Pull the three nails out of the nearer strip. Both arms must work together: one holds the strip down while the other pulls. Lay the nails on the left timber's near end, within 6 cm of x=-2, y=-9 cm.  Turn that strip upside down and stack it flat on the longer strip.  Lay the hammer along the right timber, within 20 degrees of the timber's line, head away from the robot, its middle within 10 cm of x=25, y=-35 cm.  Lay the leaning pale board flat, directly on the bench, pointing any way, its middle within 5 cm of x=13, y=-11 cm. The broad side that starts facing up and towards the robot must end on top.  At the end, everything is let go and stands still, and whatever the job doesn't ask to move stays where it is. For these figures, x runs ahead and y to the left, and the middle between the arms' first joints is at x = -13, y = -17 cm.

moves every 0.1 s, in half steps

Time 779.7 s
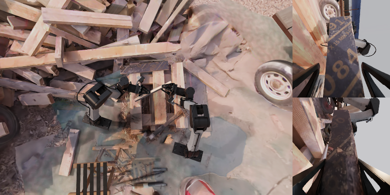C578 R529757325403497522502400495075 L508758314596506473504401491098

R508476523504506501490 L500496500
R506478523502506502490 L500496500
R506476523504506501490 L500496502
R508474523507506503490 L500496502
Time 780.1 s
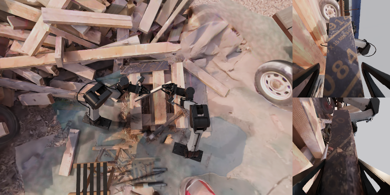C578 R529757325403497522502400495075 L508758314596506473504400491098

R506474523507506503490 L500496502
R506474523506506501490 L500496502
R508476523504506501490 L500496502
R506476523504506501490 L500496502
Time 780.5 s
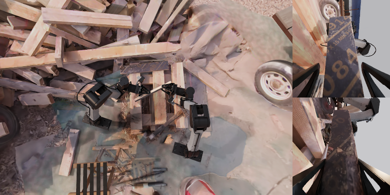C578 R529757325403497522502400495075 L508758314596506473504400491098

R508474523507506503490 L500496502
R508474523507506503490 L500496502
R506474523507506503490 L505496495
R506476523502506502490 L508494488
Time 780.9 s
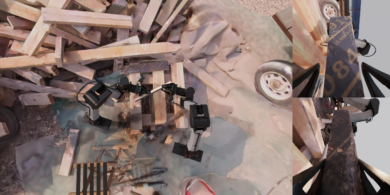C578 R529757325403497522502400494075 L508758314596506473504400491098

R506476523502506502490 L506494489500500500460
R506476523504506501490 L502494491500500500460
R506474523507506503490 L499494496502500498460
R506474523507506503490 L499494496500500498460
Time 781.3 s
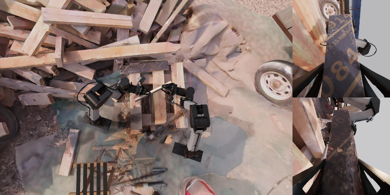C578 R529757325403497522502400495075 L508758313596506473504400492075

R506474523505506503490 L499496496500500500460
R506474523507508503490 L500494498502500500460
R508474523507508503524 L500494498
R506472523507508503524 L500494498
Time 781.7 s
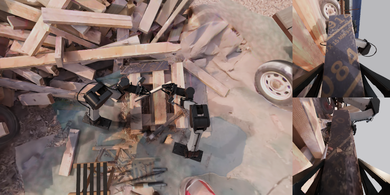C578 R529757325403497522502400495087 L508758312596507473505400492075

R506474523504508501519 L500494498
R506476523504508501500 L500490498
R506474523504508501500 L499490496
R508472523507508503500 L499490496
